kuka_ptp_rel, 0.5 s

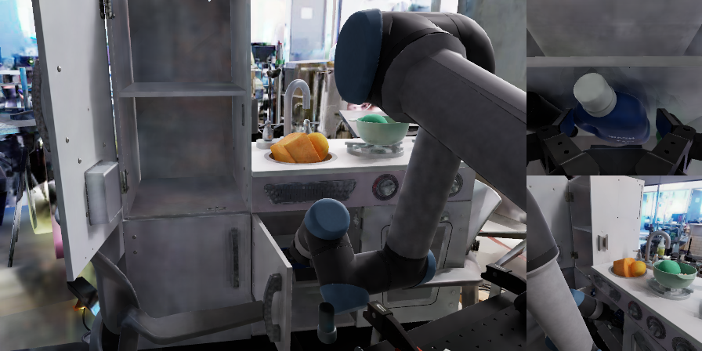R joints -188 -20 95 -212 -98 187, 758 -2 19, 70 -24 -67, 32 95 0, 85. Camera -50 518 494, 85 -45 -26, -47 -88 0

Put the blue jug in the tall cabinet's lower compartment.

PTP_REL {A1 0.04, A2 -0.02, A3 -0.06, A4 0.13, A5 -0.10, A6 0.07}
GRIP(32.4)
